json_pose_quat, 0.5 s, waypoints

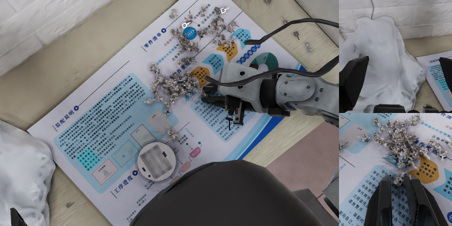R 212 -145 13, 59 55 -59, 68 -74 -2, 13. L 220 225 173, 93 -20 -32, -21 -98 0, 82. Camera 115 13 717, 15 -12 -98, -60 -80 0
{"right": {"position": [0.212, -0.145, 0.013], "rotation": [0.171, -0.831, -0.320, -0.421], "gripper": 0.013}, "left": {"position": [0.220, 0.225, 0.173], "rotation": [0.062, 0.808, -0.085, 0.580], "gripper": 0.082}}

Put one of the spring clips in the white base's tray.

{"right": {"position": [0.213, -0.144, 0.013], "rotation": [0.168, -0.831, -0.317, -0.426], "gripper": 0.000}}
